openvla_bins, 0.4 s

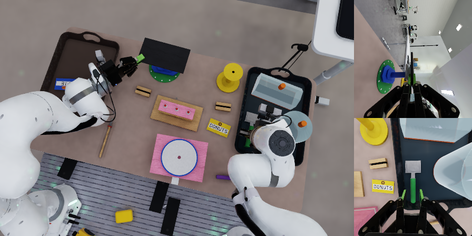R 306 70 990, 7 2 100, 96 28 -7, 43. L -149 -246 1006, 81 -57 15, 1 -24 -97, 8. Camera 1048, 0 -22 -98

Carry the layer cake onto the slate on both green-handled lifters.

130 128 152 126 128 128 126 129 130 137 128 128 128 1
